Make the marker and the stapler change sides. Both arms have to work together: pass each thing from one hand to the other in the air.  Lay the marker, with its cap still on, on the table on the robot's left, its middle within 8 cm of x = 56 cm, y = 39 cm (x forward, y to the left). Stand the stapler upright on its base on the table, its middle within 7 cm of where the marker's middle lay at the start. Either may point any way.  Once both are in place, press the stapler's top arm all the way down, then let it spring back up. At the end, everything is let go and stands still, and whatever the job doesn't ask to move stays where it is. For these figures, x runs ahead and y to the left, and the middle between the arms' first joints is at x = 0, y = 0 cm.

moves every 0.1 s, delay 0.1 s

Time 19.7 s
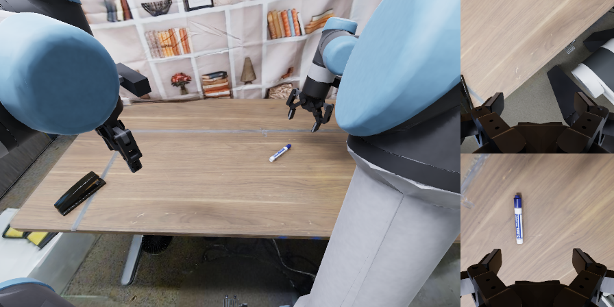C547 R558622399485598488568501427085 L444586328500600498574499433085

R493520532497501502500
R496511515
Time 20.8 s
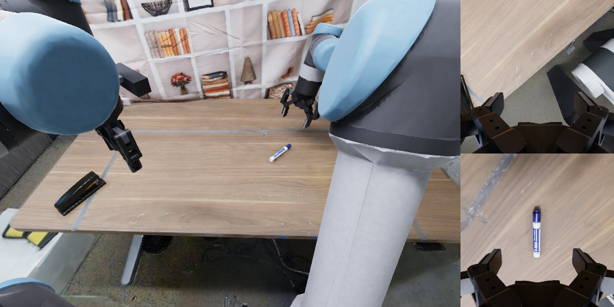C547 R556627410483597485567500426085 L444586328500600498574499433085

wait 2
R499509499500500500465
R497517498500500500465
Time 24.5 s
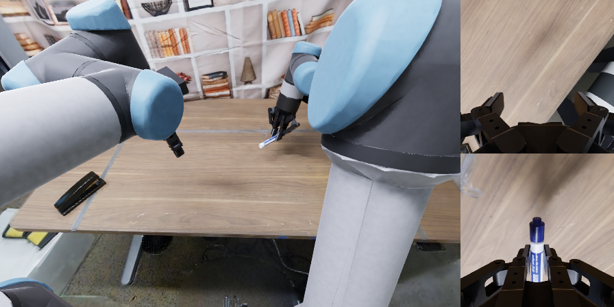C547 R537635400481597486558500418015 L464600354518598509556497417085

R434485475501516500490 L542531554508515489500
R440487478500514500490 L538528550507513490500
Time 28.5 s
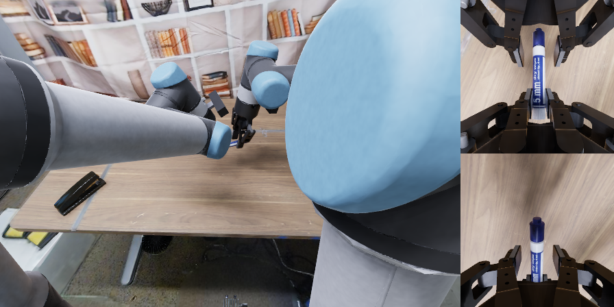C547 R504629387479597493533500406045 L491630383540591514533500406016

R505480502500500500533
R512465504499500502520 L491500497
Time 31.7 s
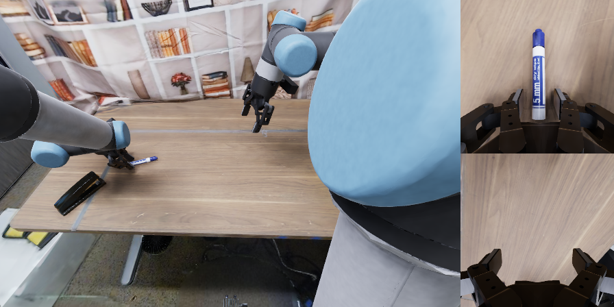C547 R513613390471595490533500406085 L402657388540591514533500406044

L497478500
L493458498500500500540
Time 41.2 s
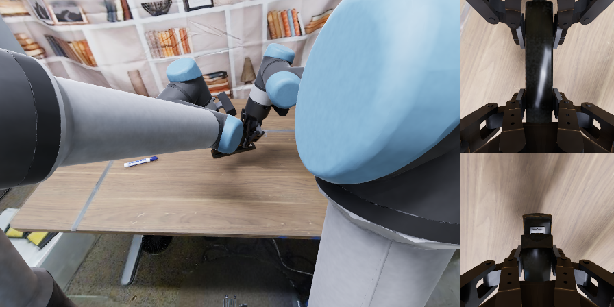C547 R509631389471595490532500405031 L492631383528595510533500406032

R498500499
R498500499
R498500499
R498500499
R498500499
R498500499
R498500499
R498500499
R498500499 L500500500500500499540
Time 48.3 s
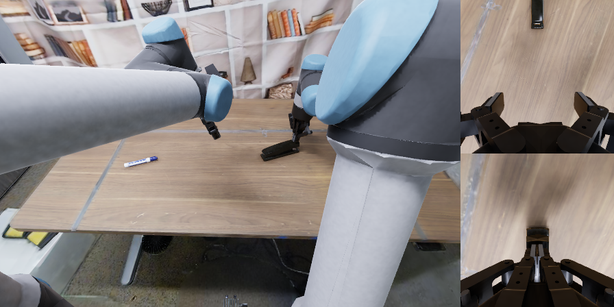C547 R561647408501600500533500405001 L485610381529595510533500406085

R502510498
R502510498
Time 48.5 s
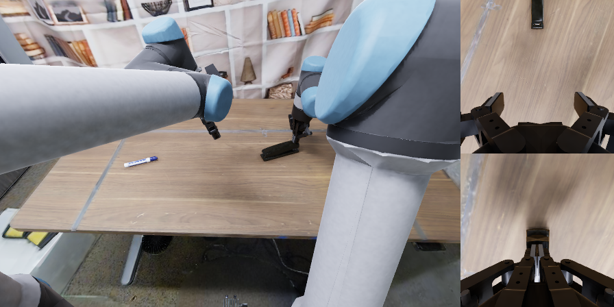C547 R561647408501600500533500405001 L485610381529595510533500406085

R502509498
R502508499
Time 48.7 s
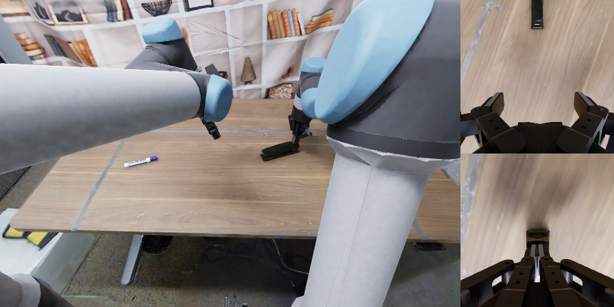C547 R561648408501600501533500405001 L485610381529595510533500406085

R502507498
R501506498
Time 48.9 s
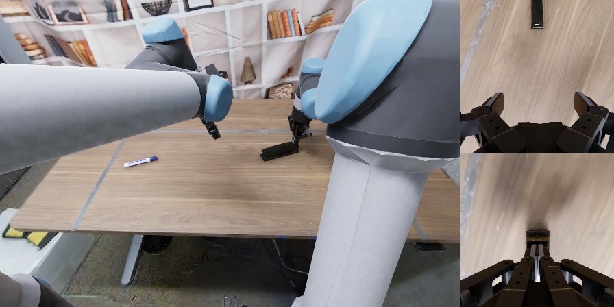C547 R561648408501600500533500405001 L485610381529595510533500406085

R501505499
R501505499
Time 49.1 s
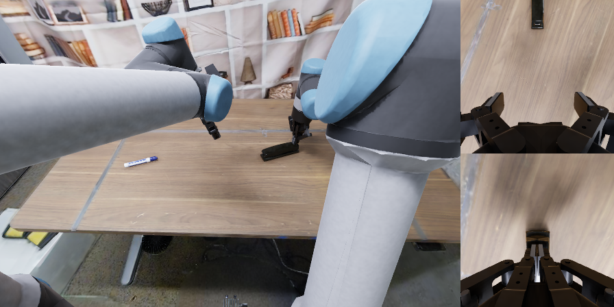C547 R561649407501600500533500405001 L485610381529595510533500406085

R501505499
R501503499
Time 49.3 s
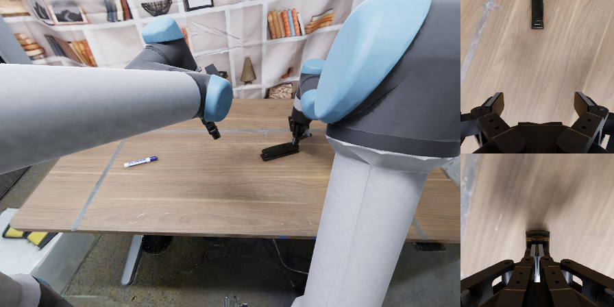C547 R561649407501600500533500405001 L485610381529595510533500406085

R501502499
R501502499
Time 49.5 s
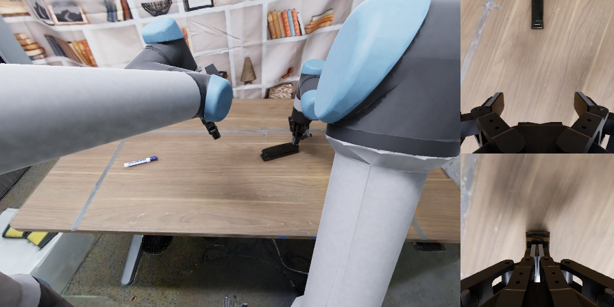C547 R561649407500600500533500405001 L485610381529595510533500406085

R501502499
R501502499
R501502499
R501502499
R501502499
R501502499
R501502499
R501502499
R500494499
R498486499
R498477499
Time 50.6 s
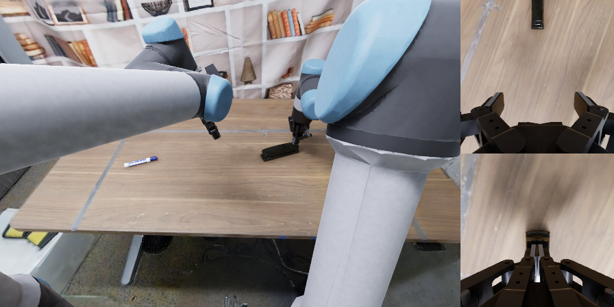C547 R561648407500600500533500405001 L485610381529595510533500406085

R498471499
R493461498501500500540
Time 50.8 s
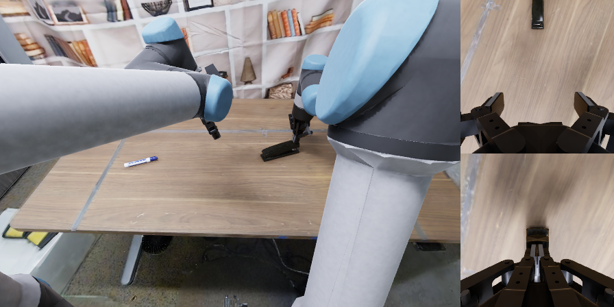C547 R561645407500600499532499405001 L485610381529595510533500406085

R487453497501500500540
R477453495501500500540
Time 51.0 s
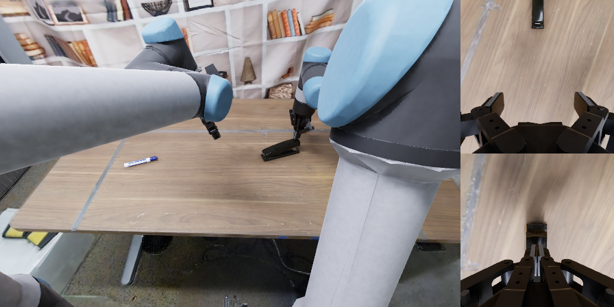C547 R559636406500600499532499405015 L485610381529595510533500406085

R472457493501500500540
R474467493501500500540
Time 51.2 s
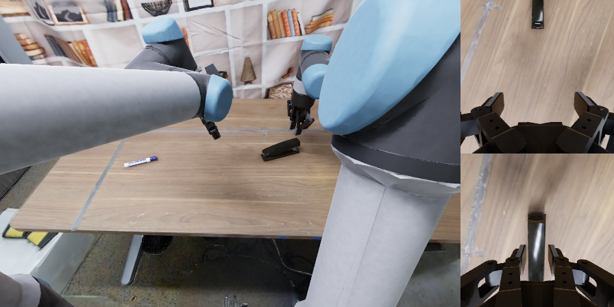C547 R554629404500600499532499405040 L485610381529595510533500406085

R479473495501500500540
R489485498501500500531
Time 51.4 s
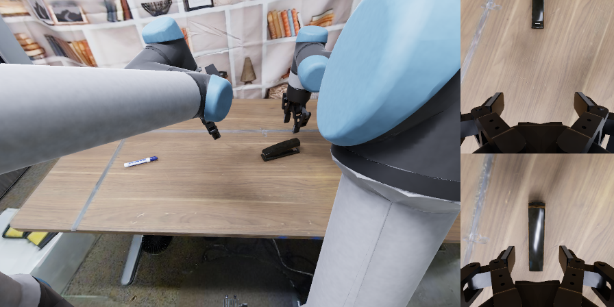C547 R550625403500600499532499405066 L485610381529595510533500406085

R494491500501500500519
R499495501501500500506
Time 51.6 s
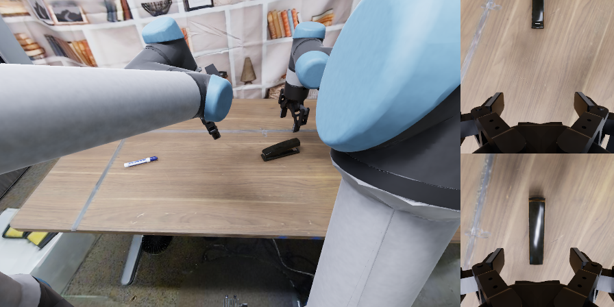C547 R549624403500600499532499405084 L485610381529595510533500406085

R499495501
R499495501
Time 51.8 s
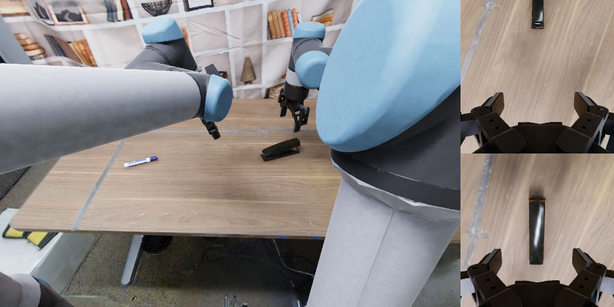C547 R549624403500600499532499405084 L485610381529595510533500406085

R499495501
R499497500
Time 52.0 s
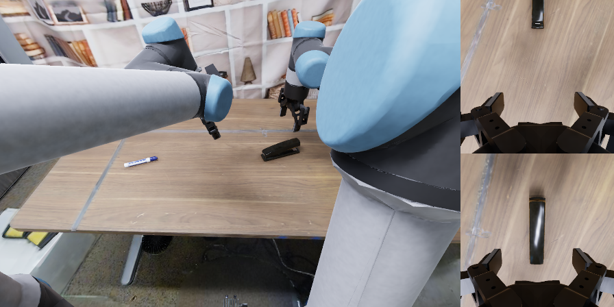C547 R549623403500600500532500405084 L485610381529595510533500406085

R500498500
hold
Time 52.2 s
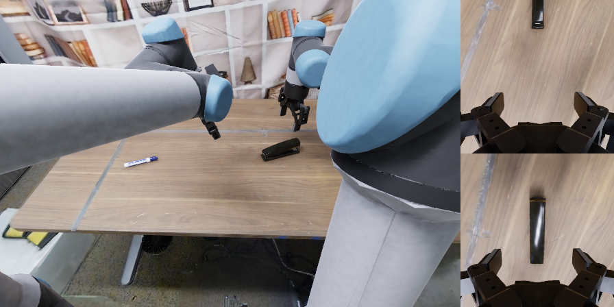C547 R549623403500600500532500405084 L485610381529595510533500406085

hold
hold
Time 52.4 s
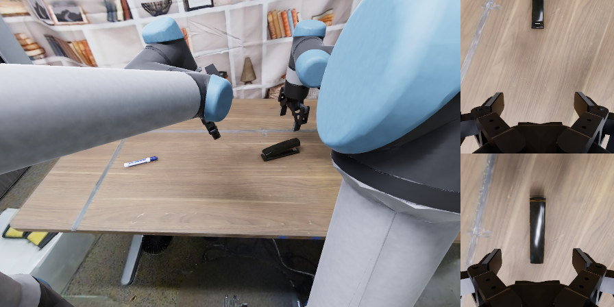C547 R549622403500600500532500405084 L485610381529595510533500406085

hold
hold
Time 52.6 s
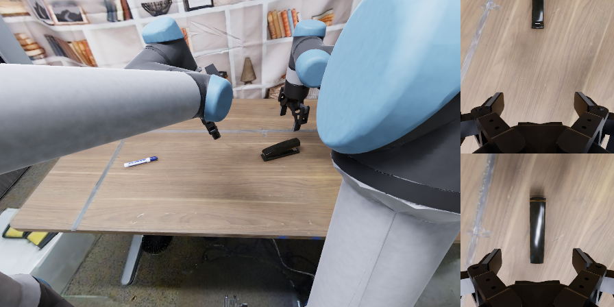C547 R549622403500600500532500405084 L485610381529595510533500406085

hold
hold
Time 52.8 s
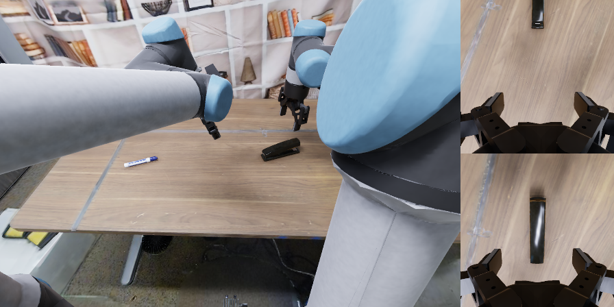C547 R549622403500600500532500405084 L485610381529595510533500406085

hold
hold
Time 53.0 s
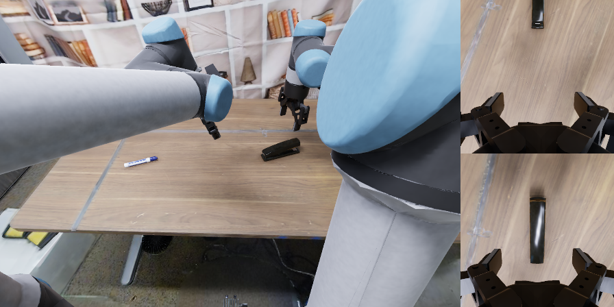C547 R549622403500600500532500405084 L485610381529595510533500406085

hold
hold
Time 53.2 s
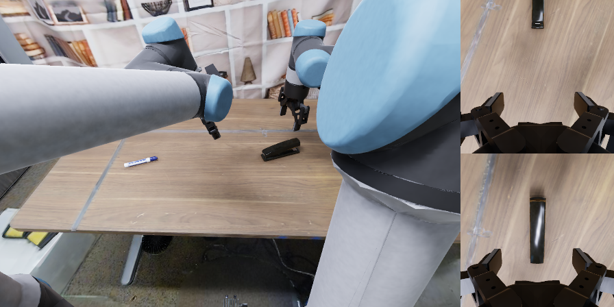C547 R549622403500600500532500405084 L485610381529595510533500406085

hold
hold
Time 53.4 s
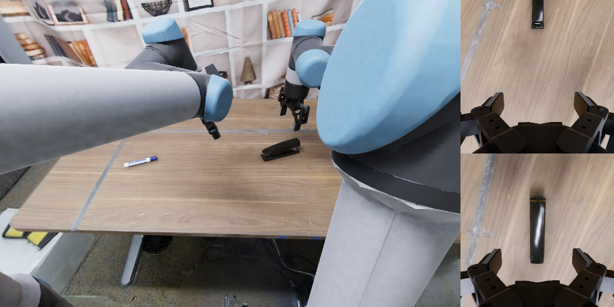C547 R549622403500600500532500405084 L485610381529595510533500406085

done
